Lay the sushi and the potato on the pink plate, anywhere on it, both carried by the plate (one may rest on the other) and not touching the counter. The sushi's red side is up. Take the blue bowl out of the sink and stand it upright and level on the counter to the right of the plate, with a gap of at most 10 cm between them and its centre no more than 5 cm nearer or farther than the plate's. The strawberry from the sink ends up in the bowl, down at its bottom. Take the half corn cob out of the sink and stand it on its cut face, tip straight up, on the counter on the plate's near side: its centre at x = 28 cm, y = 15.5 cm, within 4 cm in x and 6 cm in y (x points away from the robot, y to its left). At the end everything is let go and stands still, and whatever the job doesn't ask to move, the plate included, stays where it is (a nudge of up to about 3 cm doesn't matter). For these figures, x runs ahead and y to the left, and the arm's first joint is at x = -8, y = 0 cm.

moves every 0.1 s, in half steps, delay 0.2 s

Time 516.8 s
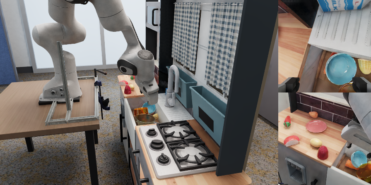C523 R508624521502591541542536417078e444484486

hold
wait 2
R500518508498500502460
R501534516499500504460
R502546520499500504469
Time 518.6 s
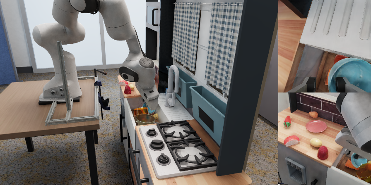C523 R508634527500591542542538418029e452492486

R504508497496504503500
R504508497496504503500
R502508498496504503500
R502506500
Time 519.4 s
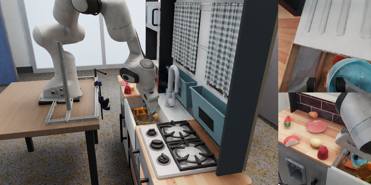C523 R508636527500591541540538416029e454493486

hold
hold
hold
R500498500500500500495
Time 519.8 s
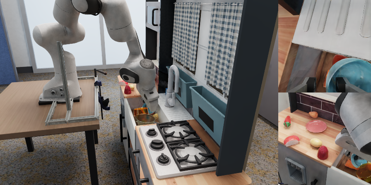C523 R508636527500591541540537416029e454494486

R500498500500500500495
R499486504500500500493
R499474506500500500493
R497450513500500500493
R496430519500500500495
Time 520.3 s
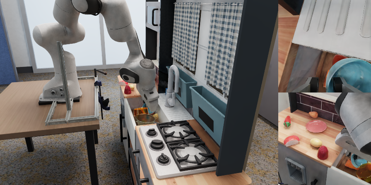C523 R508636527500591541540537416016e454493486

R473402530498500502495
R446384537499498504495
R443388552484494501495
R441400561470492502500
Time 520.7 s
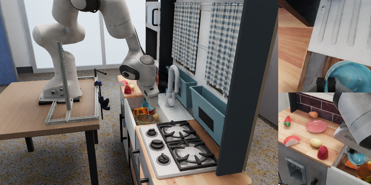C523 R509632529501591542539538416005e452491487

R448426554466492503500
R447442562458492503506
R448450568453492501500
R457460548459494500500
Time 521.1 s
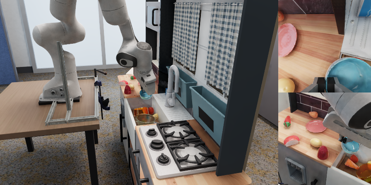C523 R504619540499594535542532415003e446478499

R464462546459492498500
R473466538461494498500
R474472534461494500500
R477476525472496502500
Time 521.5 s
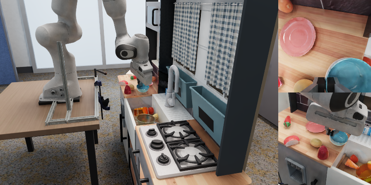C523 R500615551498599516546515413003e445470520

R488482519474498501500
R496486511476498501500
R503490505478498502500
R506492507480498502500
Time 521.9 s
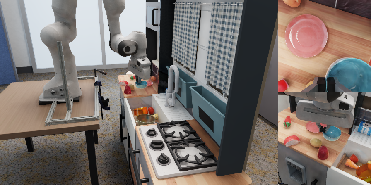C523 R498614557498600504549504413003e443468531

R508494509482500504500
R508496509484500503500
R506498509484500503500
R506502509484498503500
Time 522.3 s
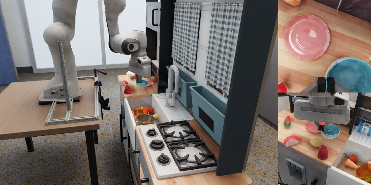C523 R499614559499600495551496414003e443468535

R505502505488500502500
R502502502493500504500
R501502496495502503500
R501500494495502503500
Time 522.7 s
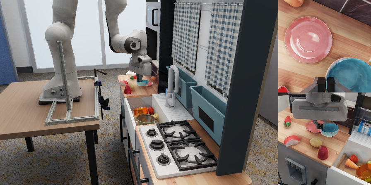C523 R500614562499599489552491415003e443469538

R501500494495502503500
R499498494495500503500
hold
hold
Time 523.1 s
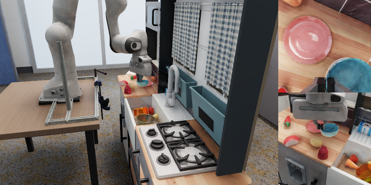C523 R500614561498599488551491415003e443469538

hold
hold
hold
hold
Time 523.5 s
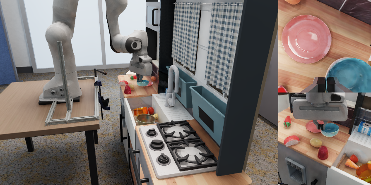C523 R500614561497599487551490415003e443469538

R500512498504500497500
R500522498507500496500
R500530500509500494500
R498534502511500494500
R496534503511500494500
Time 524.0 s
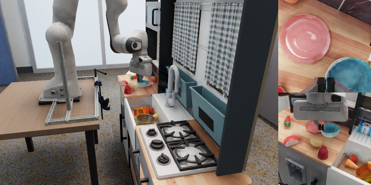C523 R500615560498599487552490415003e444469538

R495530505511500496500
R495528505511500496500
R495524505511500494500
R497520505509500494500
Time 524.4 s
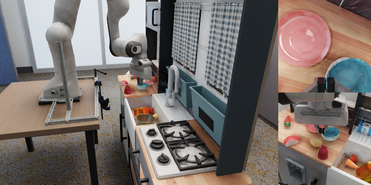C523 R500619560500599490552491415003e447472538

R495514505507502496500
R495510505507502496500
R495506505507500496500
R495506505506500499500
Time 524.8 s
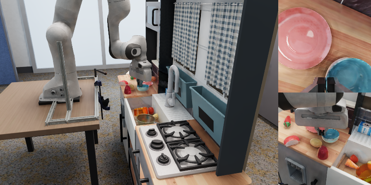C523 R500621560501600492551492414003e449473539

R493506506506500499500
R493506506506500499500
R493506506
R492506502
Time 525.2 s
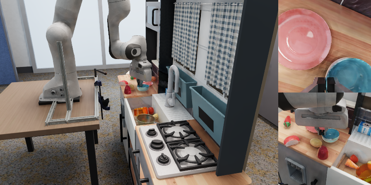C523 R500621560502600492551492414003e449473539

R494506499
R494506499
R495506497
R495506497
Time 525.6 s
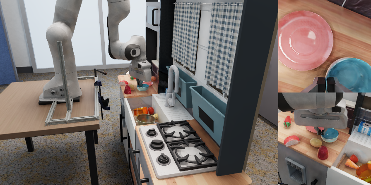C523 R500621561503600494551493414003e450473539

R495506497
R495506497500500502540
R496506499500500502540
R500502500500500500532
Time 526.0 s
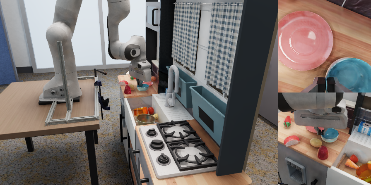C523 R500621561503600494551494414010e450474539

R508492500500500498510
R513486502
R513486502
R512486500
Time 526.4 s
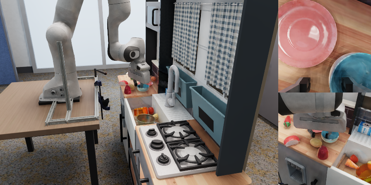C523 R498624560501600495551495414046e451475539

R508462500499514496500
R502438502499526496500
R486434509499540496500
R462438516500550498500
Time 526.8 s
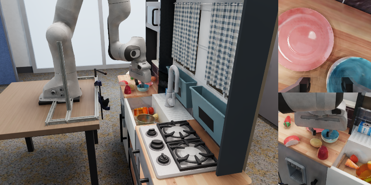C523 R500622560502600495550495414046e451474539

R438454525500554500500
R422470530500556500500
R413480536498556500500
R413484536500556498500
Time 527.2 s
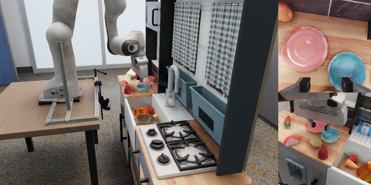C523 R499614563505600496527495404046e443469539

R417486535500558498500
R423486532501558496500
R443488520501542496500
R448488517501538496500
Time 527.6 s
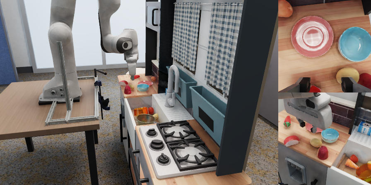C523 R488613570504600495499495400046e437466542

R452488514501536496500
R452490516501534496500
R462492512500524498500
R463492510500520498500
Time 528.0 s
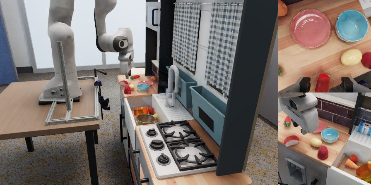C523 R482612573505600495479496402046e433465544

R469492506500520498500
R468494504500520498500
R469494506500518498500
R471494506500516498500
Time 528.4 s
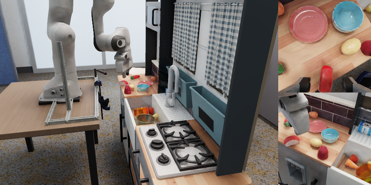C523 R479611575505600495470497405046e431464545

R471494506500516498500
R472494504500514498500
R476494501500510498500
R481494498500506498500
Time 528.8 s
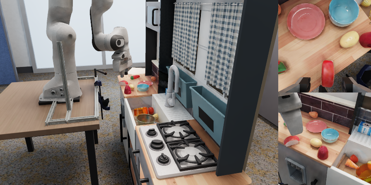C523 R476611577505600495462497408046e429464546

R485494495
R487496495
R487496497
R487498497
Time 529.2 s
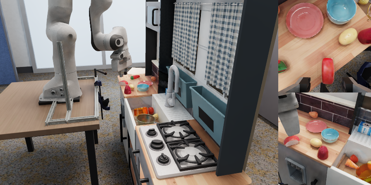C523 R475610578506600494458497409046e428463546

R487496498
R491498498
R496498499
hold
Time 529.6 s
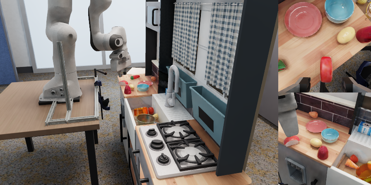C523 R474610577506600494458497409046e428463545

hold
hold
hold
R502522500
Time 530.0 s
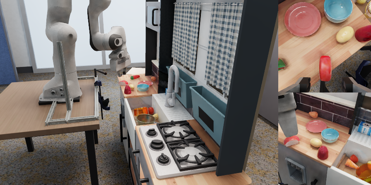C523 R473610577506600494458497409046e427463545

R504540497499500496500
R504554497
R502552500
R507554503498500500500
R515550505
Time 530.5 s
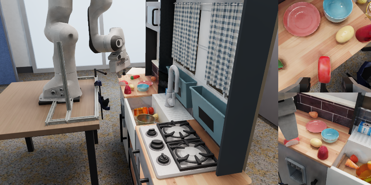C523 R472612576509600495458499409046e429464547

R517548505498498498500
R519546504
R519544504497498496500
R519542504
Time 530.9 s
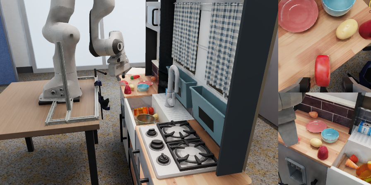C523 R471617576509600496458500409046e433467552

R517540503
R517538503
R517532503
R519526502
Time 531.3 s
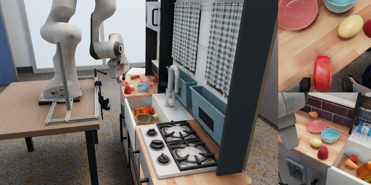C523 R472620576510599496458501409046e434470558

R519522502
R516518501
R516518501
R515518501
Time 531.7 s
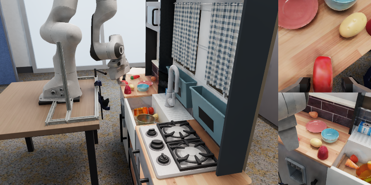C523 R472621576510599496458500409046e435471561

R513516502
R509514502
R504508501
hold
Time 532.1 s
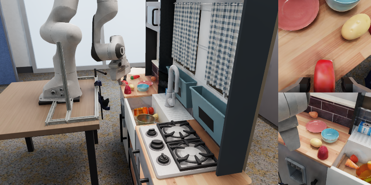C523 R473622576510599495458500409046e436472562

hold
R498496500
R498494500
R498494500
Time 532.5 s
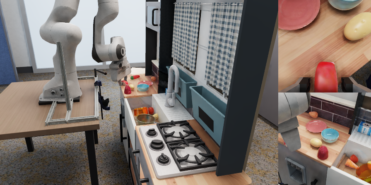C523 R474624576510599494459499409046e437474564

R498494500
R498494500
R498494500
R498494500
R498494500
R498496500502502500495
R498496498500502500495
R498498498500500500494
R495498497500500500494
R495500497500500500494
R497500496500500500494
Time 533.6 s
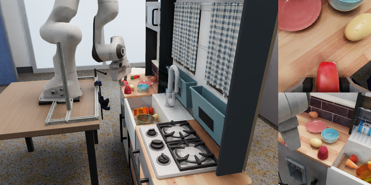C523 R474624577511599495458500409035e437473563

R498500498500500500494
R500500500500500500495
R500500500500500500494
R500500500500500500495
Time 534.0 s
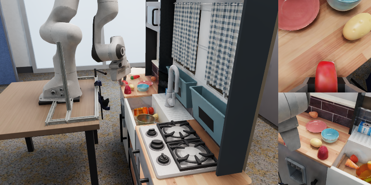C523 R474623576511599495458500409027e437473563

R500500500500500500495
R527476503502498500507
R552452504
R580448504499494496500
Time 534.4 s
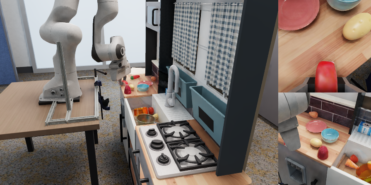C523 R474623576511599495458500409027e437473562

R604450501499492494500
R602462500496492493500
R599478504497490495500
R593488507495490497500
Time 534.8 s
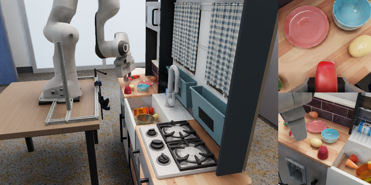C523 R483617577513599497459503409027e438469553

R588494509496490499500
R569502508496492501500
R560506506496492501500
R553512508496492501500
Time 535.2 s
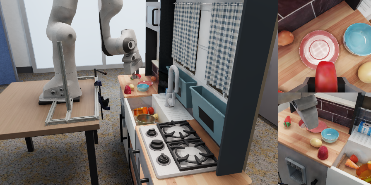C523 R496612578517599498462505408027e439469549

R551514508496492503500
R546516507496494503500
R542518506496494503500
R538518505496494503500
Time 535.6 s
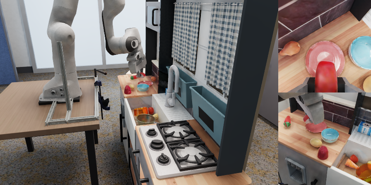C523 R503611578518598498464505407027e441469548

R534518505495494503500
R532516508495496505500
R532516508497496505500
R530516506497496505500
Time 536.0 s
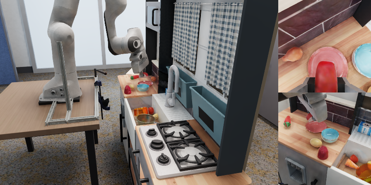C523 R506611578519598499465505406027e442470548

R524518505497496505500
R519518504497496505500
R513518505497496505500
R513518505
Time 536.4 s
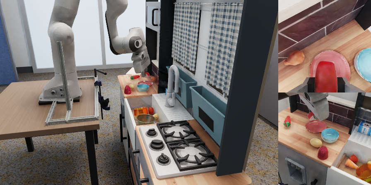C523 R509610578519598498466505406027e443471547

R513518503
R513518503
R511516504
R509512502
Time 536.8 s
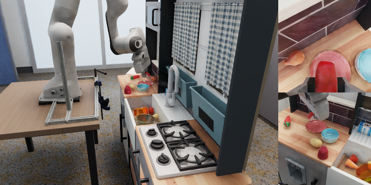C523 R509611578519598498467504406027e444471547

R504506501
hold
hold
R498496500
